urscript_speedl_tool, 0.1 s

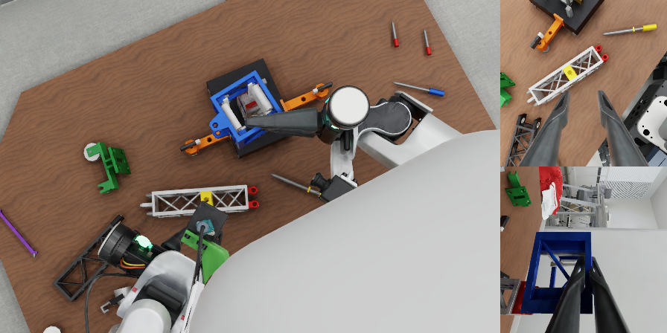R 9 647 157, -100 1 -1, -1 -100 -3, 5. L -48 680 45, 27 78 57, 87 7 -49, 26. Camera 817, 0 99 17, 100 0 0

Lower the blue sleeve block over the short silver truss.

speedl(in_tool([-0.022, 0.000, 0.003, 0.00, -0.15, 0.06]), a=5) # right
rq_move(255) # right
speedl(in_tool([0.000, 0.000, 0.000, 0.00, 0.00, 0.00]), a=5) # left
rq_move(99) # left
